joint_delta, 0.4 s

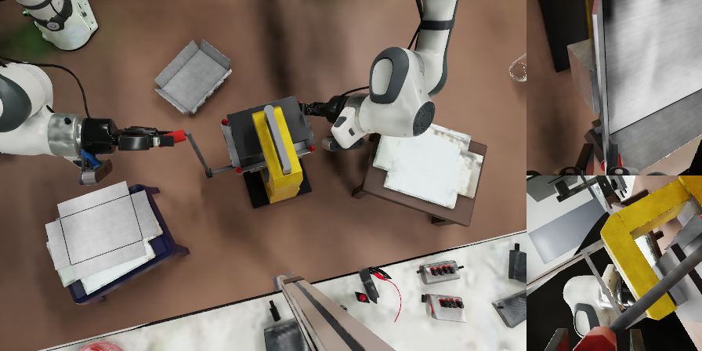R joints -1 10 13 -119 96 117 -11, 600 -185 369, 21 96 -16, -50 -4 -86, 45. L joints -15 37 -8 -85 -35 99 -3, 524 154 183, -50 -49 -71, 6 -84 54, 14. Camera 872 -43 1078, -20 5 -98, 23 97 0

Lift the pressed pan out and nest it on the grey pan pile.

R505501495500500494500501 L496515501520502496495501
